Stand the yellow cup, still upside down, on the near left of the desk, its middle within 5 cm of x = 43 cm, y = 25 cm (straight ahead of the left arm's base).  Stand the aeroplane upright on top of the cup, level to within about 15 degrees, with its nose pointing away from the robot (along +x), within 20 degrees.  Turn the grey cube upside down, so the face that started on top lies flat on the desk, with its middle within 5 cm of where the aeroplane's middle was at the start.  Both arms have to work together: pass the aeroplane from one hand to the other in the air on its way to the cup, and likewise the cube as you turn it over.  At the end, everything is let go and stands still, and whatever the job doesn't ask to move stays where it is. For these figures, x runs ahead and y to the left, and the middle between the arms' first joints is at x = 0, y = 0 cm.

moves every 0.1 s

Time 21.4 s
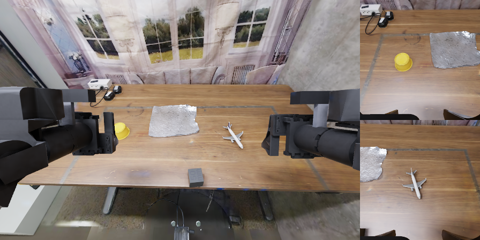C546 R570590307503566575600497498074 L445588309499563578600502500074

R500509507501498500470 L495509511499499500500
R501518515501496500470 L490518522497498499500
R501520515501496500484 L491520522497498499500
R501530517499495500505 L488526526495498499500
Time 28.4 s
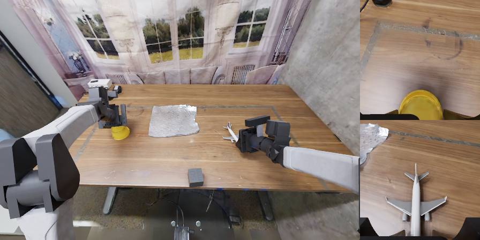C546 R571642343477560577596500528043 L423634366491577563599499515074

R496499506 L499507496
R499498505 L499507497
R501496504 L500504498
R502497503 L501502499
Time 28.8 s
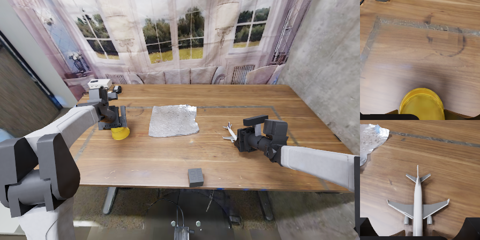C546 R569642344478560577596500528043 L422636365491578561599499516074

R501498502
L500498501
L500498501
hold
L500498501
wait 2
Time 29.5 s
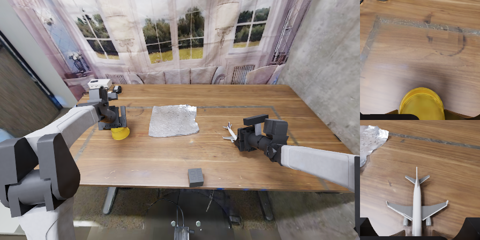C546 R569642345478559577596500527043 L422636364491578561599499516074

R500500499500500500460 L500499500500501500479
R500500499500500500460 L500499500500501500479
R500500499500500500471 L501499500500500500485
R500500499500500500488 L500499500500500500487
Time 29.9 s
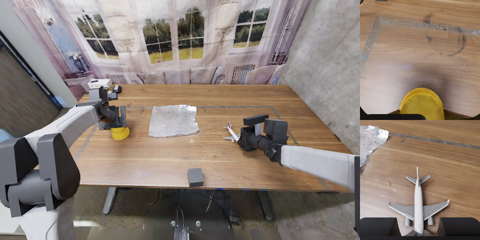C546 R569642345478559577596500527013 L422636364491578561599500515068

R500500499500500500488 L501499500500500500487
R500500499500500500488 L500499500500500500487
L501500500
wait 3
R500486499 L501488500
R500471499 L501476500
R491460495500494500490 L506471494501506500490
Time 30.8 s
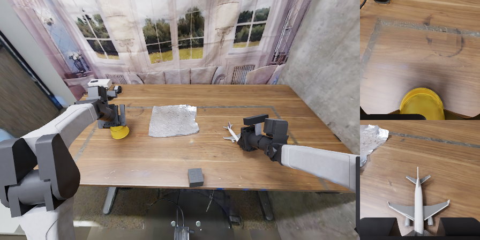C546 R569641344478561576596501527013 L422633365491578562599500515068

R483450491501489500490 L511472487501511500490
R480452492503487500490 L513480481499512500490
R470461487502481500490 L517479476500516500490
R462473482500476500490 L519478474501519500490
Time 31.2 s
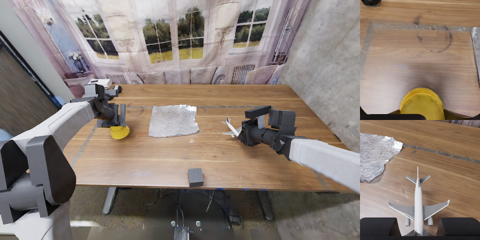C546 R565629343470559575593499537013 L425630360499580561600499503068

R457483476499473500490 L522480472502522500490
R454485474499471501490 L523482473503523500490
R455483474501470501490 L524485473503524500490
R455481475502470501490 L524487474504525500490
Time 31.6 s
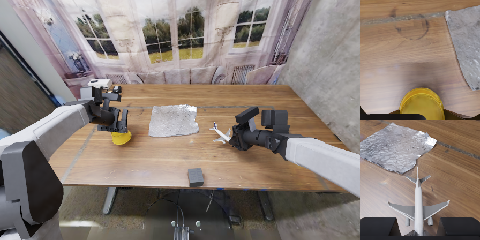C546 R553629336452561563580502559013 L431628351512581558598498483068

R455479476503470501490 L524487475505525500490
R455477477504470502490 L524486475505525500490
R455477476504470502490 L524486476505525500490
R456478475503470502490 L524486476505525500490
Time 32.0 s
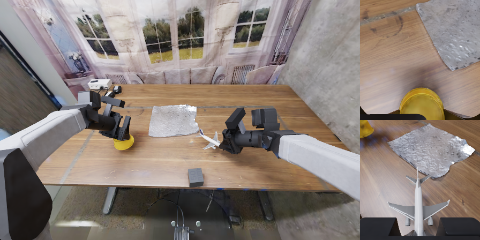C546 R540627329437561548562502579013 L436627344526580555592497461068

R457479474503470502490 L525490472504525499490
R457481474502470502490 L527494469503526499490
R458485472501470502490 L527499469502525499490
R460490472500472502490 L525501471502523499490
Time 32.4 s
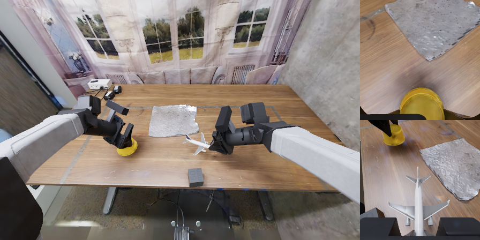C546 R527622324426559531538498593013 L442628336538579548581497441068

R471497477498479502490 L519499478502517500490
R476501478497481502490 L514502483502513500490
R480500480497483502490 L511504488503510500490
R479497483498484502490 L509506489503508499490
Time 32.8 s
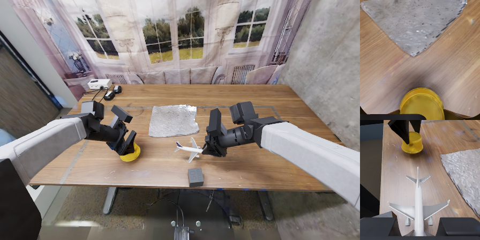C546 R521622319422560517521500598013 L445631331544579542573495432068

R480495484498485502490 L508505492503506499490
R482495486498487502490 L507501497505505500490
R485496487498489502490 L505499501506503500490
R488497488498491502490 L505500501505502500490
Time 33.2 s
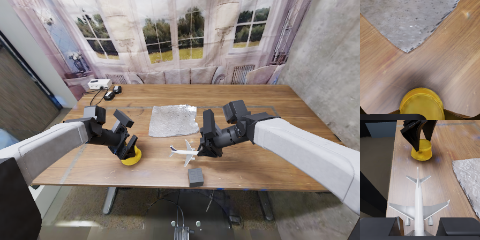C546 R516621317421560509511499599013 L446634329546579540571495430068

R488497488498491502490 L504500501505502500490
R487497489498491503490 L504500502505502500490
R487496490498491503490 L504501501504502500490
R489496491498493503490 L504500501504501500490
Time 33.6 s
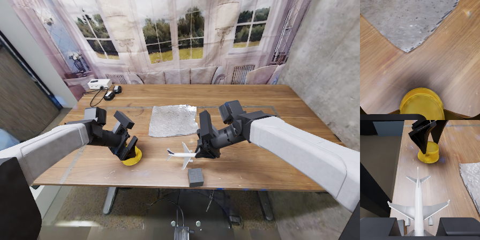C546 R514621315420560504505500600013 L446635329546579541571496429068

R492496493498495503490 L504499500503501499490
R494496494498496503490 L504499499
R495496495499497503490 L504498499
R495496496499497503490 L504498499
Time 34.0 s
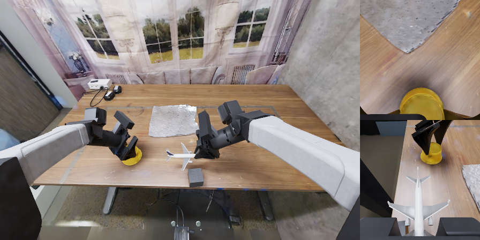C546 R513621314420560502503500600013 L446636330546578542570496429068

R495496496499497502490 L504498499
R496497497499498502490 L504498498
R497498497 L503498498
R498500498 L503498498
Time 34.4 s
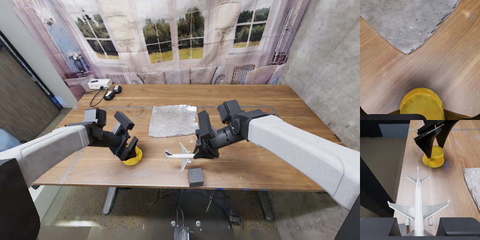C546 R512620314419558500501501600013 L446636330546577543570497429068

L503498498
L502498499
L500498499
L499498500
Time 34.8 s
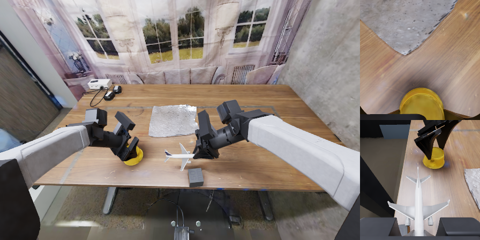C546 R512620313419558500501501600013 L447636329547577543569497428068

L498498500
L498498500
L498498500
hold
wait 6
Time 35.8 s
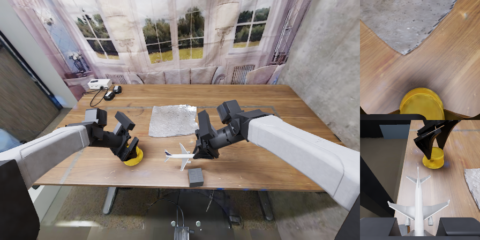C546 R512620313419558500501501600013 L447636329547577542569497428068

L500499501501500501514
L500499501501500501507
L499499501501500501506
L498500501
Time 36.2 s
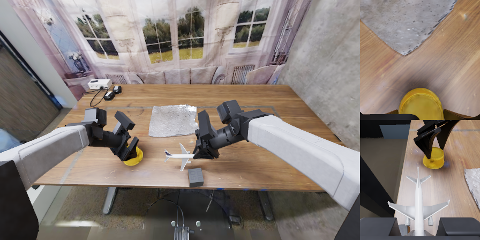C546 R512620313419558500501501600013 L447635329547577543569497428074

L499502501
L499502501
L495487496
L490472491
L505455485501507498500
L518443483502514496500
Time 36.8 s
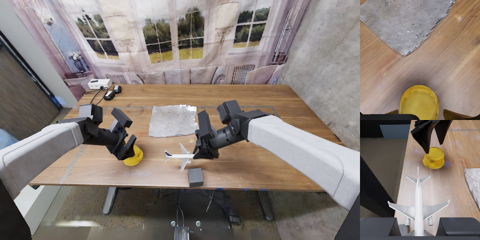C546 R512620313419558500501501600013 L447630327547578542569498428074

L533450483502519494500
L542465481500521492500
L547480479498521492500
L548486478497521492500
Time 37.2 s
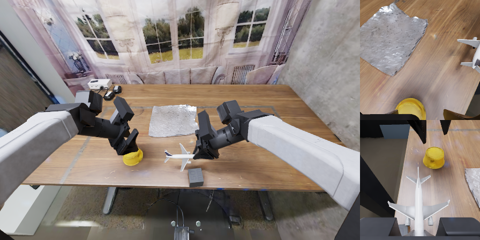C546 R512620313419558500501501600013 L457614324558573536554499416074

L546483482498520492500
L542480486500519492500
L544481487501520491500
L545487485501521491500
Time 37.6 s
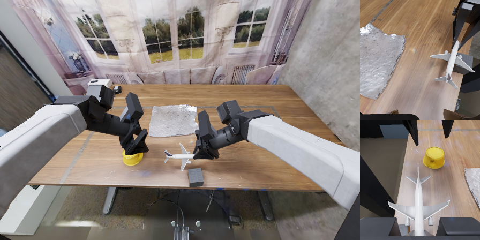C546 R512620313419558500501501600013 L470608321568568526537498407074

L541493485499519492500
L539499485499519493500
L534503487499517493500
L531507489498515494500
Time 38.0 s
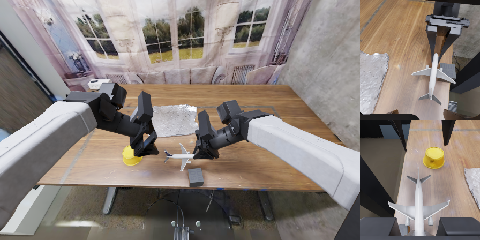C546 R512620313419558500501501600013 L481604317576564515520500402074

L526510491497513494500
L522510493497511495500
L518509495498510495500
L516509496498509496500
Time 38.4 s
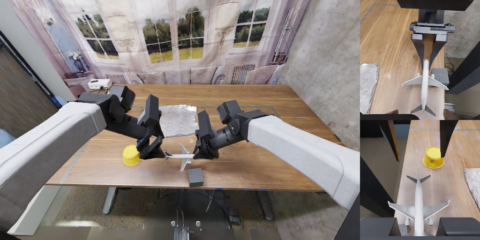C546 R512620313419558500501501600013 L486605314578561508511499401074

L515508497498508496500
L514509497497507497500
L514509497497506497500
L514509497497506497500
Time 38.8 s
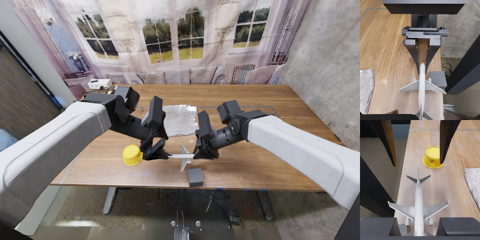C546 R512620313419558500501501600013 L489605313580560504505500400074

L511509497497505497500
L508509498497504497500
L506509500497503498500
L505509500496502498500
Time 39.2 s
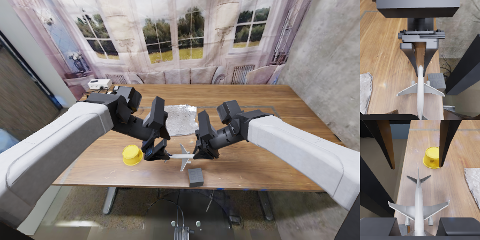C546 R512620313419558500501501600013 L491605313581559503502501400074

L505509500496502498500
L505509500496502498500
L504508500497502499500
L503504499
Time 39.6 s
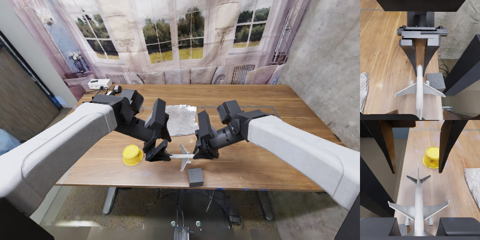C546 R512620313419558500501501600013 L492608313581558499501498400074

hold
L501497500
L500498501
hold
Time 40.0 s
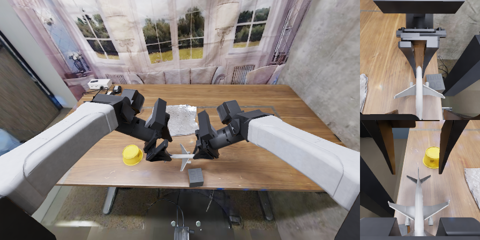C546 R512620313419558500501501600013 L492607313581558499500498400074

hold
hold
hold
L505510501500500500462
L510518501500500500462
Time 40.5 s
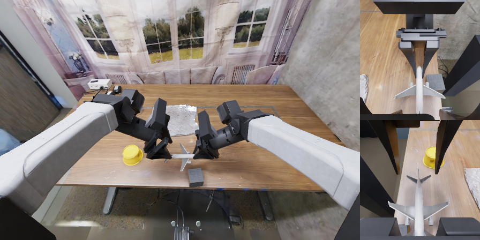C546 R512620313419558500501501600013 L493608313582558499500499400049

L513524502500499501475
L512527501
L508524504500498501509
L504521506
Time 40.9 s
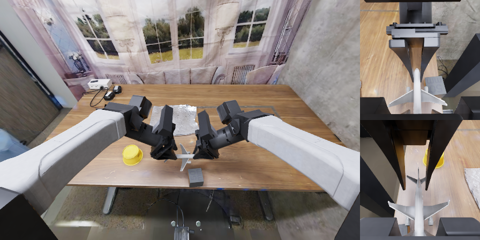C546 R512620313419558500501501600013 L497613312582557498498498400035

L502519506500497502500
L502519504499498502500
L502519503499498502500
L502520502499498502500
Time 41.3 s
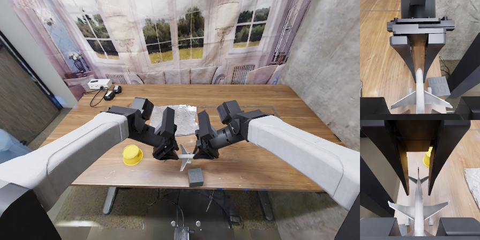C546 R512620313419558500501501600013 L498616313582557498498500400035

L501521501498498502500
L500518501498498503500
L499515501499498503500
L498512501499497503500
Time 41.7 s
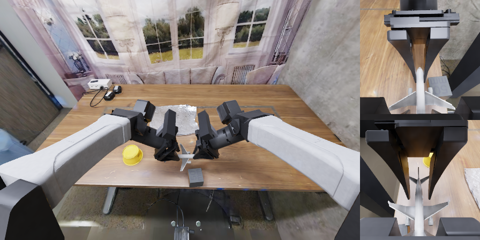C546 R512620313419558500501501600013 L499618313582557498498499400035

L498511500499497502500
L497510500498498502500
L497509500499498502500
L498506500
